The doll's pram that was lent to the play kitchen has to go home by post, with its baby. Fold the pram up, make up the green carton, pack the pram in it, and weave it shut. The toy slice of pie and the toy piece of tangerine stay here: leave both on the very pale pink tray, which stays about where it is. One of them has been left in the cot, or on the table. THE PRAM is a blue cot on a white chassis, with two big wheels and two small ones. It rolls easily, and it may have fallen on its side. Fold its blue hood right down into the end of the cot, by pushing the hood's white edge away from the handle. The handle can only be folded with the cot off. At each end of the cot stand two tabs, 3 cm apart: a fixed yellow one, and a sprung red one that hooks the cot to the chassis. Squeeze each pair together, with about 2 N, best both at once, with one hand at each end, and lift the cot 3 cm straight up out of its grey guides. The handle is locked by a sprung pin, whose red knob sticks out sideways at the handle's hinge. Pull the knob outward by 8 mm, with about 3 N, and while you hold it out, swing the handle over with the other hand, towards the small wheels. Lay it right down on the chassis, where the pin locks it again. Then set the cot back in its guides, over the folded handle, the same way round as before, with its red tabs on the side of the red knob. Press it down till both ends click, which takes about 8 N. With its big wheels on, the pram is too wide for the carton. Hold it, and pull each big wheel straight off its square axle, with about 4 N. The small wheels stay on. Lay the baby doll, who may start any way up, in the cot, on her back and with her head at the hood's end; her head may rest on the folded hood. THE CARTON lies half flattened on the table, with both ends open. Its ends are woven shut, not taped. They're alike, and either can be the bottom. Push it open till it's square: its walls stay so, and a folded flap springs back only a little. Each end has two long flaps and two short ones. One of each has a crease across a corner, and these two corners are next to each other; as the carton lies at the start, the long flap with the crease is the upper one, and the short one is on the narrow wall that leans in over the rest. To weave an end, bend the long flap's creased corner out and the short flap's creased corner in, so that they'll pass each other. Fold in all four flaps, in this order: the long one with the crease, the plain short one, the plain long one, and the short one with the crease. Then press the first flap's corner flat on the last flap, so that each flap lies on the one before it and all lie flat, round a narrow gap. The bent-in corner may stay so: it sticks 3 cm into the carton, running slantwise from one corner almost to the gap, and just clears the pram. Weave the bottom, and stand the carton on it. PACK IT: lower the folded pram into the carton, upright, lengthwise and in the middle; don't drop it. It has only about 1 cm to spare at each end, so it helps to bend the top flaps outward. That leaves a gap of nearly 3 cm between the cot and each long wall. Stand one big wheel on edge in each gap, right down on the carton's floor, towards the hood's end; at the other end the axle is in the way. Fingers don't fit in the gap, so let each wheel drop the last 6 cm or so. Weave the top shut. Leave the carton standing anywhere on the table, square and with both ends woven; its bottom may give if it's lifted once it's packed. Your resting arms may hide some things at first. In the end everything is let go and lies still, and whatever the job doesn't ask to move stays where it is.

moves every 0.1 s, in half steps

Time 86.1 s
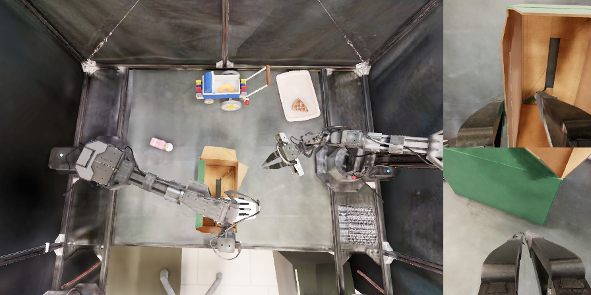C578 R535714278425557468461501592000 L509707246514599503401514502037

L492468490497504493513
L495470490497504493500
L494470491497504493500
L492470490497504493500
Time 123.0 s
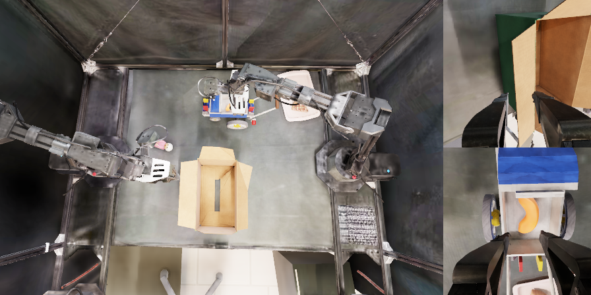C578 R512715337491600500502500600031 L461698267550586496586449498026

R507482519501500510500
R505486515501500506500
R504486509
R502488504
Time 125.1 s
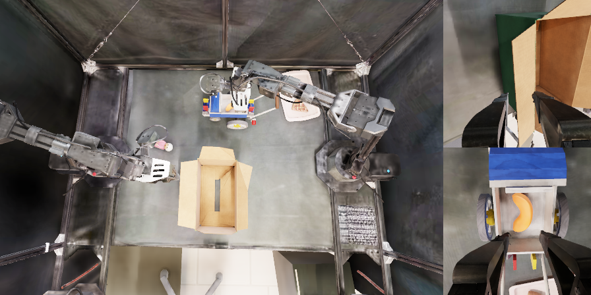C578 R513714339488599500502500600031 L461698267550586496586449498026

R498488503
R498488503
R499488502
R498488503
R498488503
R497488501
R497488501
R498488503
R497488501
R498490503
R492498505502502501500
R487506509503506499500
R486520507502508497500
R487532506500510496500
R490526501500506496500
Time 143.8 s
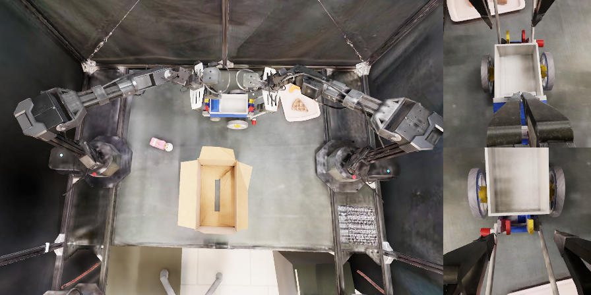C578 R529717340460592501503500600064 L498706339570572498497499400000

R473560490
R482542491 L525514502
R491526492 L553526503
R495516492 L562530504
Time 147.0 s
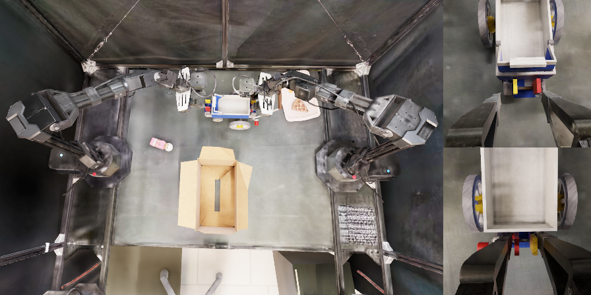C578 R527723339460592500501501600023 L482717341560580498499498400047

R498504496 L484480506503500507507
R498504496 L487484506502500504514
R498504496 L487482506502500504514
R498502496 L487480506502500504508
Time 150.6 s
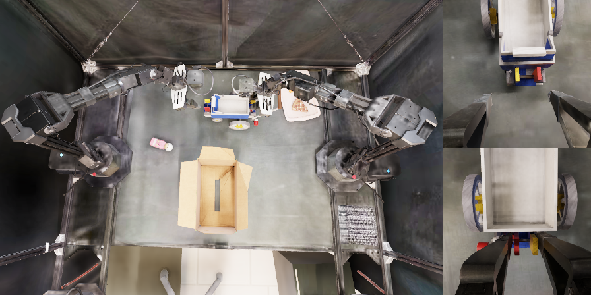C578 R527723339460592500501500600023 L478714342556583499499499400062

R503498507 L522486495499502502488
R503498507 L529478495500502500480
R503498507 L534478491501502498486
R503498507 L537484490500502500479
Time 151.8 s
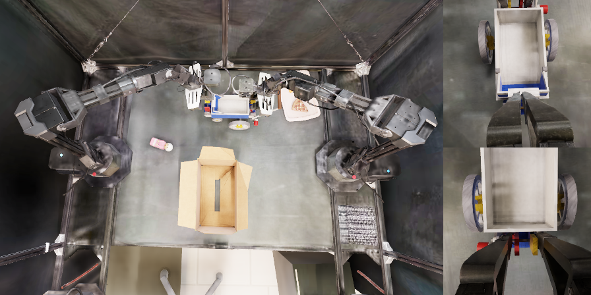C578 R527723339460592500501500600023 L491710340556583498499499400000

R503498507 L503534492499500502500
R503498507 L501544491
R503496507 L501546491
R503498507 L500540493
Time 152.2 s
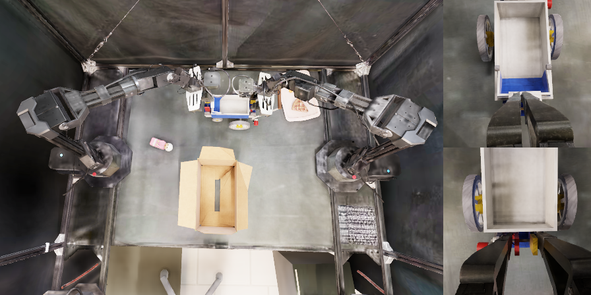C578 R527723339460592500501500600023 L491715340556583499499499400000

R503496507 L498538496
R503498507 L497534498
R503498507 L495536497
R503498507 L495528497
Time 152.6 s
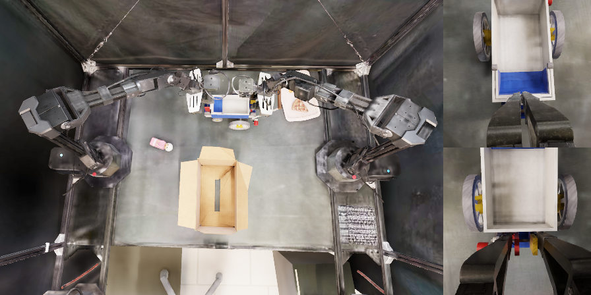C578 R527723339460592500501500600023 L491717340557582499499499400000

R503498507 L493526496
R503498507 L493524496
R503498507 L493524496
R503498507 L482502498500500504514
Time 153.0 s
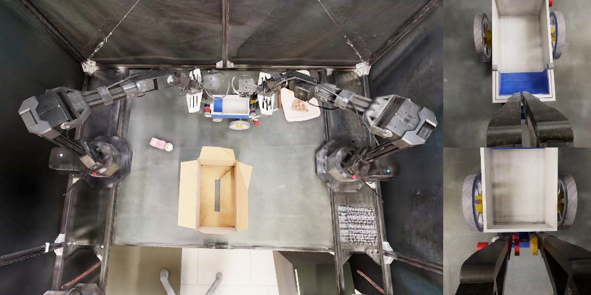C578 R527723339460592500501500600023 L491717340558582499499499400001

R503496507 L472480496500500504513
R503498507 L465478499500500504523
R503498507 L468480501499500502514
R503498507 L473490502500500500520
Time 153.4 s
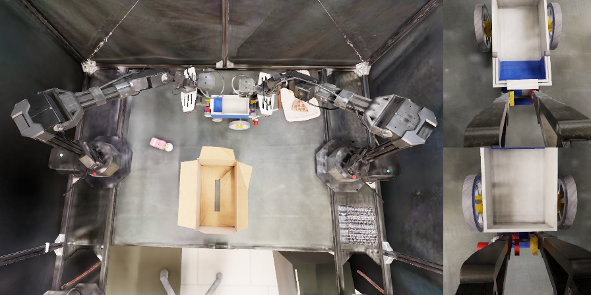C578 R527723339460592500501500600023 L485715340556583498499499400028

R503498507 L475494503500500500514
R503498507 L477494502500500500521
R503498507 L480492501500500500514
R503498507 L484494499500502500507
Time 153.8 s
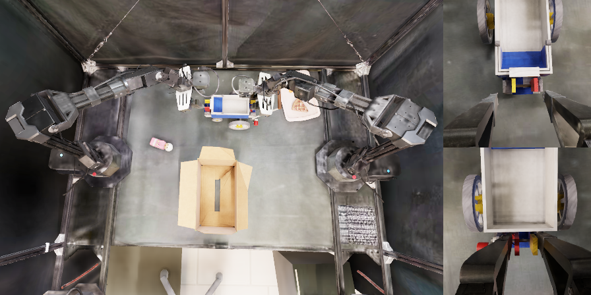C578 R527723339460592500501500600023 L482714340556583498499499400051

R501496506 L487494499500502500514
R504498505 L486496500500502500514
R503498507 L486496500500500500508
R504498505 L490496501
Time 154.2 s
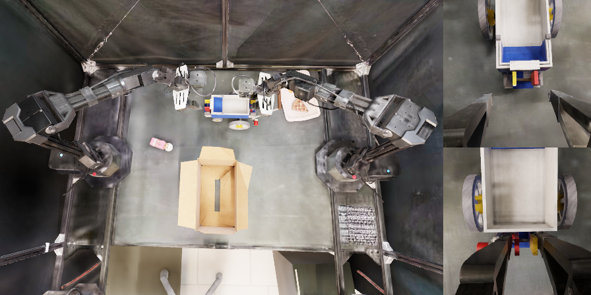C578 R527723339460592500501500600023 L480714341555583498499499400064

R504498505 L497496498
R504498505 L500496500
R503498507 L502496501501500498500
R504498505 L502496501
R503498507 L503496499
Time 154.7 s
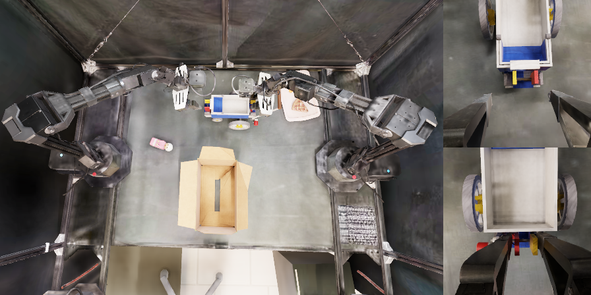C578 R527723339460592500501500600023 L479714341556583499499499400064

R503498507 L502494501
R504498505
R503498507 L500496500
R504498505
R503496507
R504498505
R504498505
R503498507
R503498507
R504498505
R503498507
R503498507
R503498507
R503498507
R504498505
R503498507
R503498507
R503498507
R504498505
R503498507
R502498504
R502498504
R502496504
R502496504 L515526495
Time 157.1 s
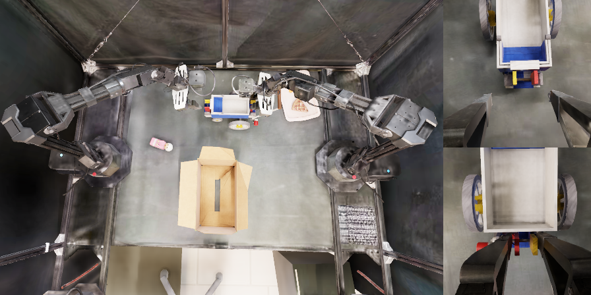C578 R527723339460592500501500600023 L480713341556583499499500400064

R502498504 L527556491496498502500
R502498504 L530560491
L533548490499500502500
R502498504 L535532497
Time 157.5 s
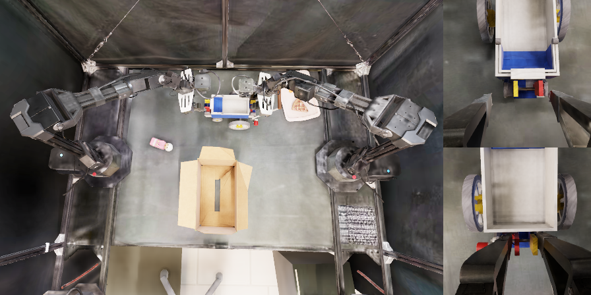C578 R527723340460592500501500600023 L484720341556583500501499400064

R502498504 L525522497
R502498504 L520510499
R502498504 L514502500501502498460
R502498504 L514502497501502498460
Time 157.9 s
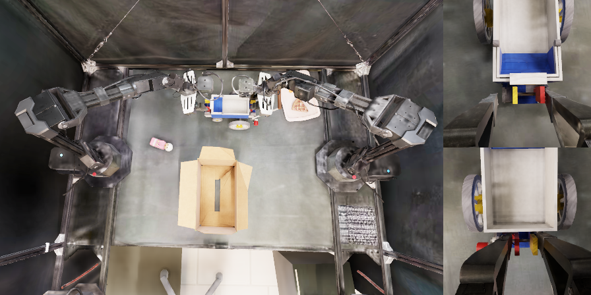C578 R527723340460592501502500600023 L485722341556583500501499400041

R502498504 L513500499501502498467
L509502501500502500486
L509502501500502500494
R500496500 L510502499500502500494
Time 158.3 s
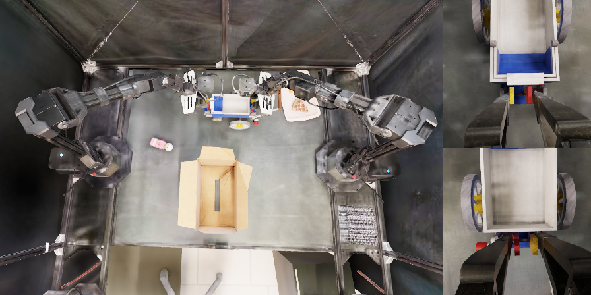C578 R527723340460592501502500600023 L485722341556583500500499400024

L510502499500502500494
L508504498500502500504
L510502499
R498484503 L510490499
R496474507501500503500 L510478499
R496460507 L510466499
R495452504 L509456501
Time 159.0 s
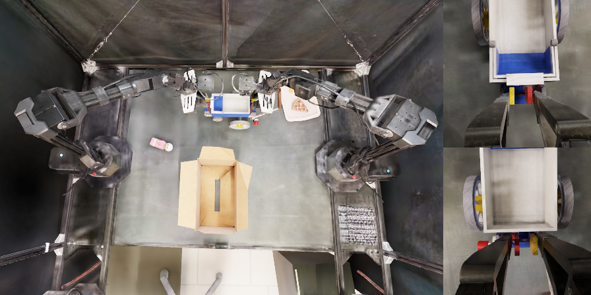C578 R527721340461592500501501600023 L485720340555583498500498400024

R495438504 L511440502
R497428505 L511432502
R495446504 L511448502
R495466504 L509470501
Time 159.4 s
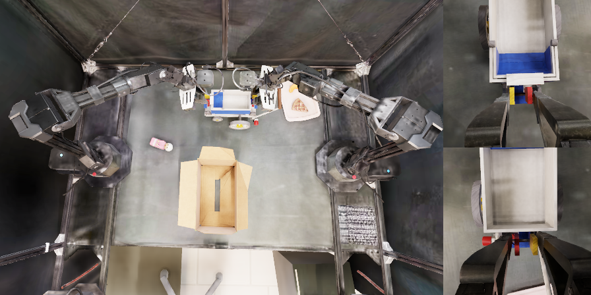C578 R527713340461592500501500600023 L485712340555583499499499400024

R497486501 L508488503
R499492497501500503500 L505496503501498498500
R499492497 L506496502
R499494497 L506496499
R501494498 L506496499
R499494497 L504496500
R498492499 L506496499
R499492497 L506496499
R498494499 L504496500
R498494499 L504498500
R499494497 L504498500
R501494498 L504498500
R499494497 L504496500
R499496497 L504496500
R499494497 L504498500
R499494497 L504496500
R498494499 L503496499
R499496497 L503496499
R497494498
R497494498 L503496499
R499496497
R499496497
R499496497
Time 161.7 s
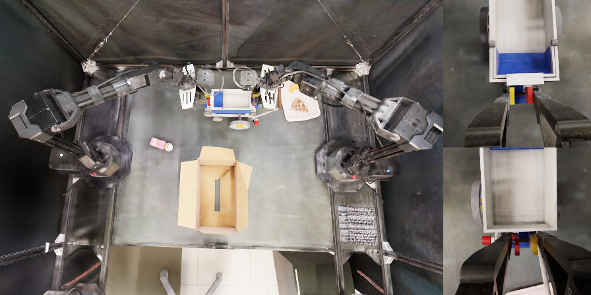C578 R528712341460592501501500600023 L486712341556583499500499400024

R498496496
R498496499
R498496499 L504498500
R497496498
R469494497 L474500500
R438492496 L445502501
R413492494 L424506496
R433496493 L443510497
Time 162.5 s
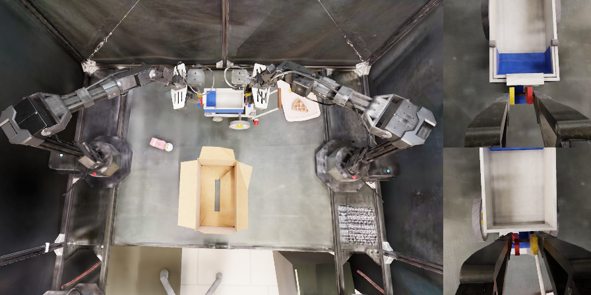C578 R520711341460592501502499600023 L478711341556583500500500400024

R431496494499498502500 L439512495496500502500
R419496493 L428514494
R411496491 L422512493
R408494488 L419514493
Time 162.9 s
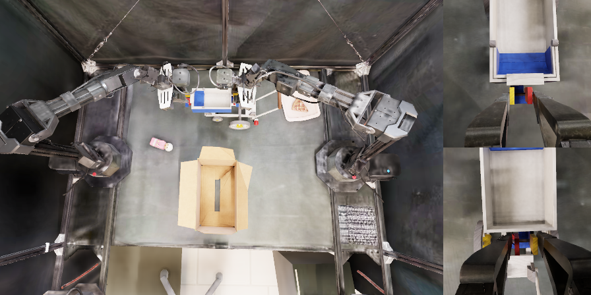C578 R508711341460592501502499600023 L466711341556583500501500400024

R407492490500500504500 L417514492
R410492488 L421514490
R409490487 L419514489494502501500
R406490487 L417516489493502503500
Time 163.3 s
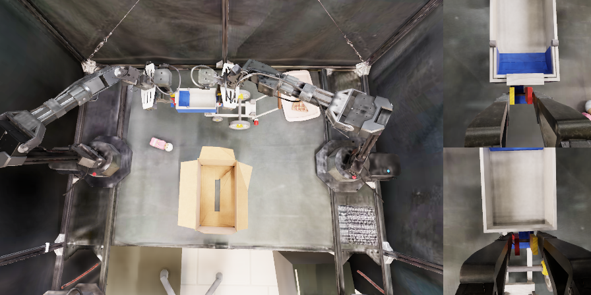C578 R494711341460592501502499600023 L452711341557582500501500400024

R409488490 L420516492493502503500
R409488490502498504500 L421516490494502501500
R407488486 L420518487493502500500
R412484486 L425516488493502500500
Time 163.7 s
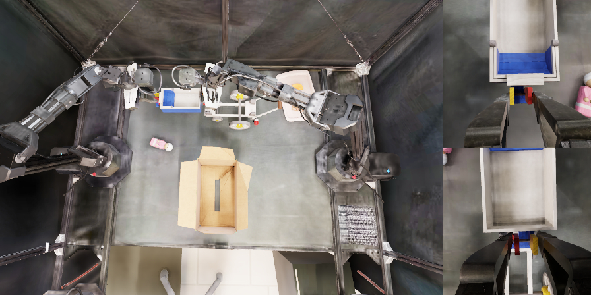C578 R480710341460592502502499600023 L438711341556583501501500400024

R429510485 L442544487492502502500
R445534486 L458570485490502501500
R462534485 L472570484490500501500
R475542487 L486574484490502501500
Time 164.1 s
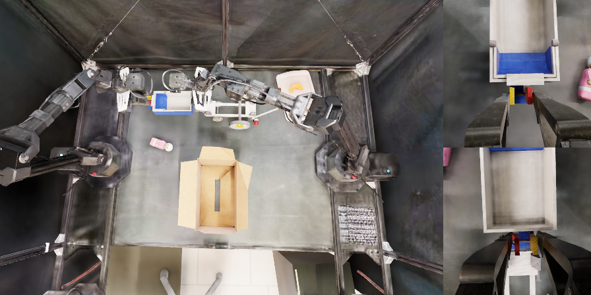C578 R473717341460592502502499600023 L431718341556583501501500400024

R485556486 L495582485490502501500
R490558486501498503500 L498580485492502502500
R489564484 L499584480491500499500
R490568486 L498592477491500499500
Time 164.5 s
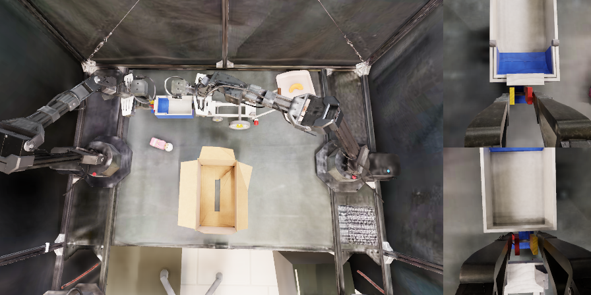C578 R473728341460592502502498600023 L430729341556583501501500400024

R490560486 L500582478490502501500
R490544489 L499566480490502501500
R490522486 L499544480491502499500
R490508486 L499528480491502499500
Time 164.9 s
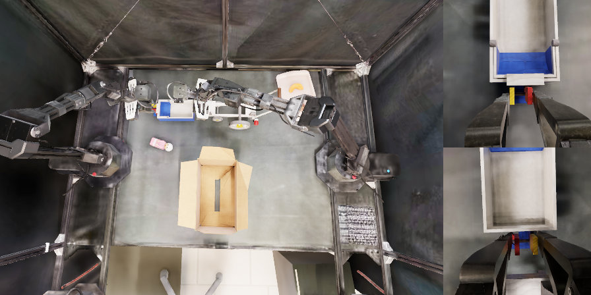C578 R472736341460592502502499600023 L430737341556583501501500400024

R490498486498498503529 L500520478491502499528
R491498485498498503529 L499516480491502499528
R493498488499498502518 L499516480492502502518
R496498491 L498518477492504502500
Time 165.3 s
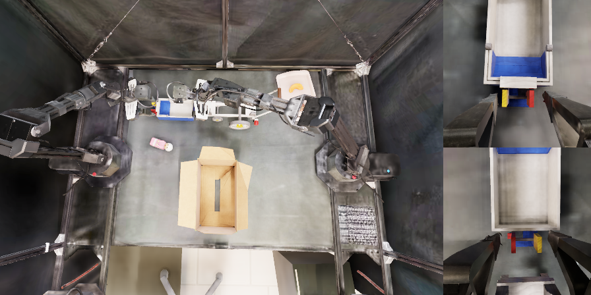C578 R471736340459591501502500600051 L431737341557582501502500400051

R496498491 L497518479492504502500
R496498491 L498516477493504500500
R496498491 L497516479493504500500
R516458494 L477478488494504501500
R534420498502498501500 L456440495497504501500
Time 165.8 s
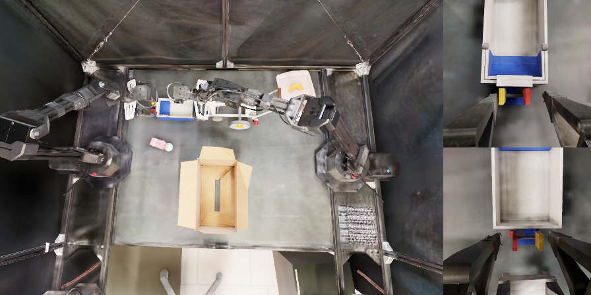C578 R473735339460592500502500600051 L429734340557582500501499400051

R528422501 L462448500
R514442504 L478480498
R508480505 L495502492
R507494504501500498500 L498504492
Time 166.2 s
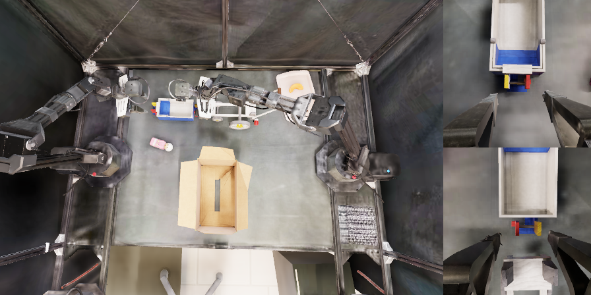C578 R475729339459591501501500600051 L425729341557582501502500400051

R506496506 L500504493
R506500506 L500504493
R504502505501500498500 L500506493
R506500506 L500506493
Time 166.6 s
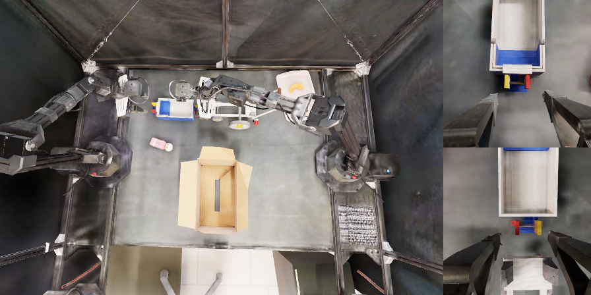C578 R475729339460591501501500600051 L425729341557582501502500400051

R506500506 L500506493
R504500505 L500506493
R503498507 L500508493
R503498507 L500508493
R503500507 L499506494
R503500507 L500508493
R504500505 L500508493
R504500505 L499508494
R503500507 L499506494
R503498507 L499506494
R503498507 L499508494
R503500507 L499508494
R504500505 L500506496
R503500507 L500506496
R503498507 L498508496
R503500507 L499508494
R503500507 L500508496
R503496507 L500508496
R503500507 L500508496
R503500507 L499508494
R504500505 L499506494
R504500505 L498508496
R503498507 L500508496
R504500505 L499508494
R527482498506496499500 L498508496
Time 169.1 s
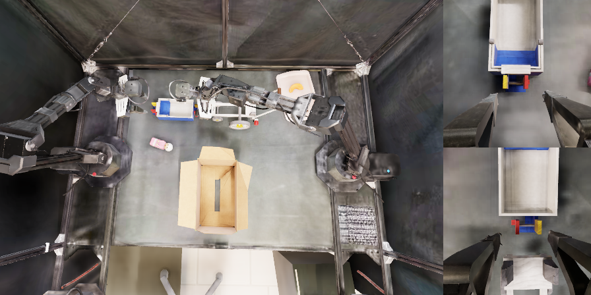C578 R476730339460592501501500600051 L425729341557582501501500400051

R548462492511490498500 L499508494
R560442491515486498500 L499508494
R566434485517484499500 L515498510490494501500
R573444483517484499500 L532490525483486501500
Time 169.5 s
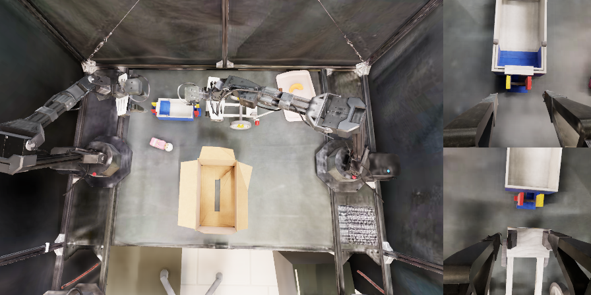C578 R486724337462593504493493600051 L427728342557582501506497400051

R575452479517482499500 L545484534480482501500
R572460480520480499500 L554480534479480503500
R572464477521476497500 L561476534479478503500
R560470477519476496500 L556480531483482501500
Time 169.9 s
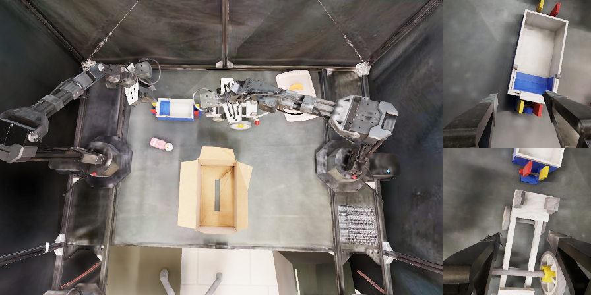C578 R499718334463592510481482597051 L436722349556583500521486403051

R550476477519476496500 L558480528483482501500
R546482480519474496500 L562478525483480501500
R541486481519476496500 L561476523485482502500
R541490481518476495500 L566476519485482502500
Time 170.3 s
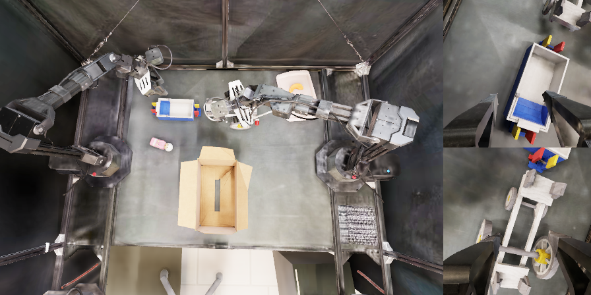C578 R507714332463592515467472590051 L446717354556583500536476410051

R543490480518474495500 L570476516483480501500
R542494482518474495500 L570476516484480499500
R542494482518476495500 L571476512487480499500
R543498480519476493500 L573476509485480498500
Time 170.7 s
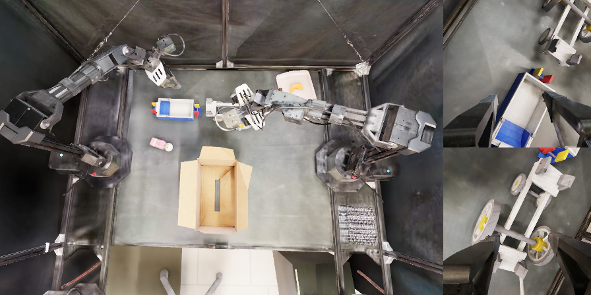C578 R514713329463591520454464581051 L458711357556583501549467420051

R543498480519474493500 L577476506487480499500
R541500481517474492500 L576474504487482499500
R542504482517474492500 L578474500485482498500
R545504481517476492500 L578474497485480498500
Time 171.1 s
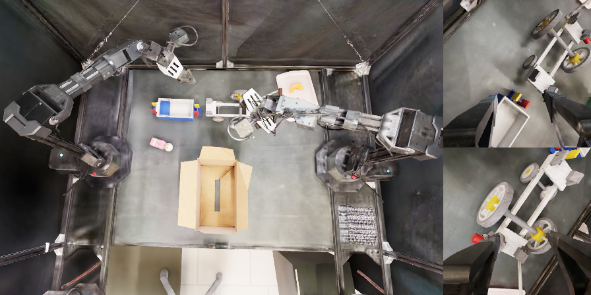C578 R521712327463590524442458569051 L472706357558582501560458432051

R545506481517476492500 L578472493486480496500
R544508483517474492500 L577472487486482496500
R542510482515474491500 L578470486486482496500
R530510486510482492500 L553482491492490497500
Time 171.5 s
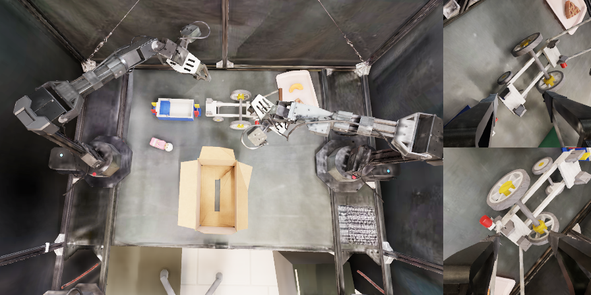C578 R528711325463589527431454556051 L485700355560580501568450446051

R529514485510484492500 L551486487492492497500
R533516485513480491500 L560482484490488496500
R540516483515476491500 L574478476486484496500
R530514486510482492500 L556486479492492497500
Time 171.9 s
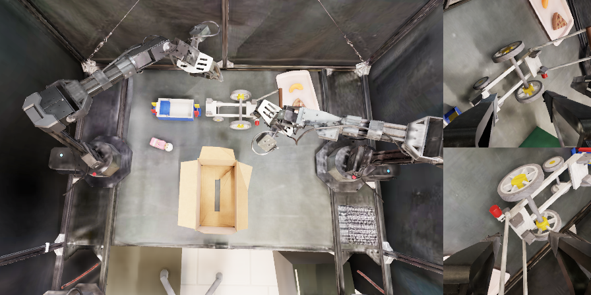C578 R534712323462587530425452545051 L495697352562579500571444458051

R526518488510482492500 L556488486493492496500
R528522489513480491500 L565486487490488496500
R532526487515476491500 L577486483487486494500
R524524489510482492500 L558490483493492496500
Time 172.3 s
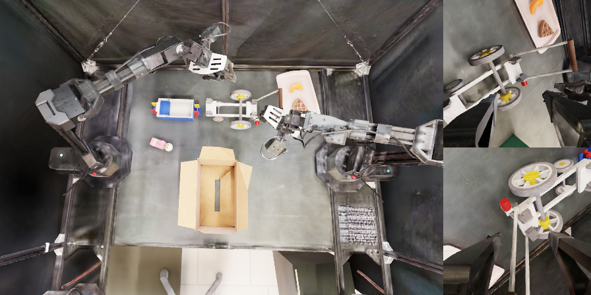C578 R538713322461586532419451532051 L506694349564577500573439470051

R513532494510482492490 L559494486493494496496
R511546498512480489490 L568494494493490496500
R508554498513476487494 L580494490492488495500
R508548498509482487500 L559498486495494497500
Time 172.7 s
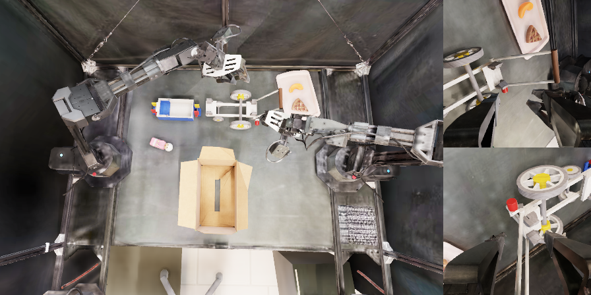C578 R539717322459585534415451519042 L518694347566575500574435480047

R506552499508482488488 L558500483496494495500
R501558498509478489488 L566502485492492495500
R500566500510474488493 L579504480490490494500
R503552499506482490500 L557504482496496495500
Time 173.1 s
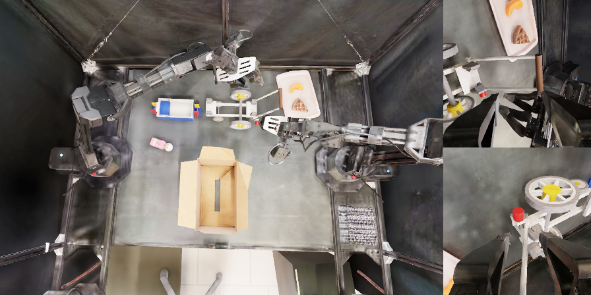C578 R538724322457584534412453505030 L529694344568573499573432490047

R506534499503492492500 L549504479498498496492
R512526500501498491500 L547504482495496497492
R511524502500500493500 L547504482495494497500
R509520501499500494500 L542502482498496496500
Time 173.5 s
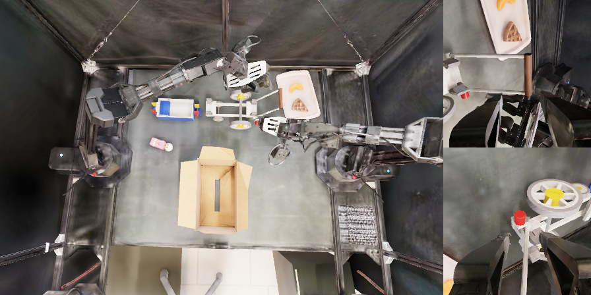C578 R538725322457583534412453502030 L537696340569572498572431498040

R510522499497500493500 L535502482498498496500
R512520500498500492500 L529500488
R511520502498502492500 L520498494
R511520502500502493500 L509496496
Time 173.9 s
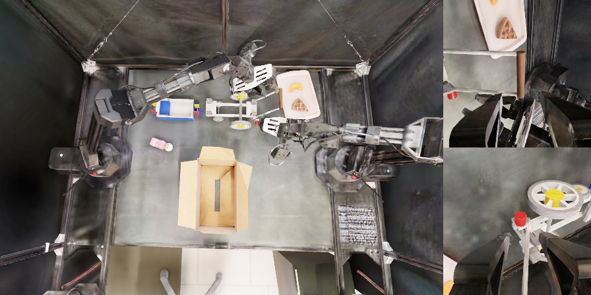C578 R538725322457584534411454502030 L541697338570571498571430500040

R511520502499500494500 L503496499
R507518500 L502502501
R507516500 L503508499502502501500
R506514502 L502512501
